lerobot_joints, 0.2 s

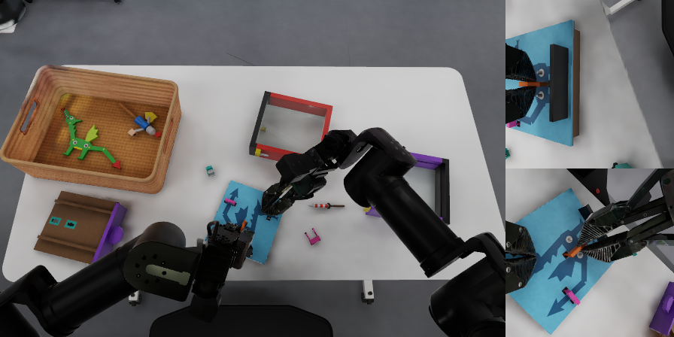R joints -41 -28 51 -71 6 -8 82, 394 -50 31, -33 56 -76, 86 51 1, 0. L joints -22 29 -54 -118 -88 -49 -76, 341 8 41, 45 -16 -88, 33 94 0, 5. Camera 146 -6 872, 39 -1 -92, 2 -100 2
{"right_j1.pos": -40.5, "right_j2.pos": -28.1, "right_j3.pos": 51.5, "right_j4.pos": -70.9, "right_j5.pos": 5.6, "right_j6.pos": -7.6, "right_j7.pos": 81.5, "right_grip.pos": 0, "left_j1.pos": -22.3, "left_j2.pos": 28.7, "left_j3.pos": -53.8, "left_j4.pos": -118.4, "left_j5.pos": -87.7, "left_j6.pos": -49.0, "left_j7.pos": -75.5, "left_grip.pos": 6}

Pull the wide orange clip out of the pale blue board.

{"right_j1.pos": -40.4, "right_j2.pos": -27.9, "right_j3.pos": 51.7, "right_j4.pos": -70.5, "right_j5.pos": 5.8, "right_j6.pos": -7.5, "right_j7.pos": 81.4, "right_grip.pos": 0, "left_j1.pos": -22.7, "left_j2.pos": 28.6, "left_j3.pos": -53.4, "left_j4.pos": -119.0, "left_j5.pos": -86.2, "left_j6.pos": -49.6, "left_j7.pos": -77.0, "left_grip.pos": 0}
